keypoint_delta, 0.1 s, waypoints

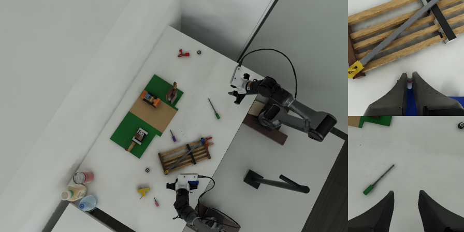R 276 1281 338, -43 88 18, 38 0 93, 31. L 39 1411 -65, 0 84 54, 100 1 -3, 6. Camera 1440, 0 99 17, 100 0 0

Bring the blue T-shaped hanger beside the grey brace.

R501500500500500503496500495 L497502504521499499484500498
